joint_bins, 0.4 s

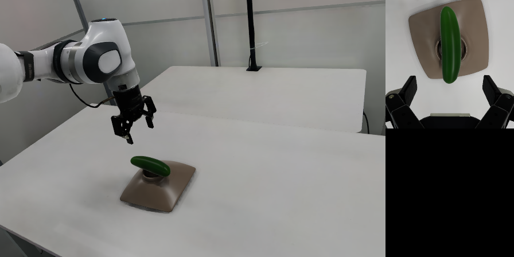R joints -1 3 10 -105 -1 109 -80, 570 92 215, 0 0 -100, 100 -2 0, 89. Camera 119 -535 677, 63 57 -53, 57 -80 -18

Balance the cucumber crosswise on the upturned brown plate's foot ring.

128 128 128 128 128 128 128 255
